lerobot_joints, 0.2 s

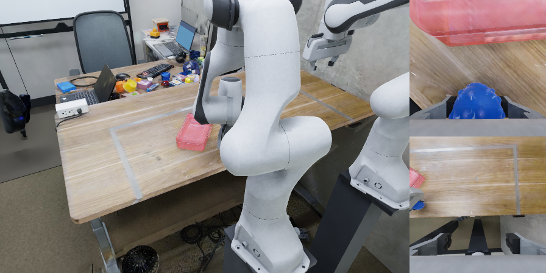R joints -1 -39 -1 -159 -1 120 46, 327 -262 315, 1 0 -100, -4 -100 0, 78. L joints -11 22 -5 -149 15 171 -30, 397 112 29, 0 0 -100, 70 -71 0, 54. Camera -352 624 727, 71 -39 -59, -48 -88 0
{"right_j1.pos": -1.1, "right_j2.pos": -39.4, "right_j3.pos": -0.7, "right_j4.pos": -159.0, "right_j5.pos": -0.8, "right_j6.pos": 120.2, "right_j7.pos": 45.8, "right_grip.pos": 100, "left_j1.pos": -10.9, "left_j2.pos": 22.3, "left_j3.pos": -5.2, "left_j4.pos": -149.3, "left_j5.pos": 14.5, "left_j6.pos": 171.4, "left_j7.pos": -29.8, "left_grip.pos": 69}

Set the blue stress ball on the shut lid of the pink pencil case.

{"right_j1.pos": -1.1, "right_j2.pos": -39.4, "right_j3.pos": -0.7, "right_j4.pos": -159.0, "right_j5.pos": -0.8, "right_j6.pos": 120.2, "right_j7.pos": 45.8, "right_grip.pos": 100, "left_j1.pos": -10.4, "left_j2.pos": 21.3, "left_j3.pos": -5.6, "left_j4.pos": -149.8, "left_j5.pos": 14.4, "left_j6.pos": 171.1, "left_j7.pos": -29.6, "left_grip.pos": 62}
